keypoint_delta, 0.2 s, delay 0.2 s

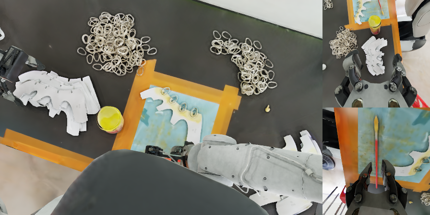R 47 1007 34, -31 95 4, 13 0 99, 27. L -314 854 208, 67 68 -30, -41 0 -91, 90. Camera 1038, 0 98 18, 100 0 0

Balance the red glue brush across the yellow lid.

R500500500501500504500500495 L502499500500499496503498505
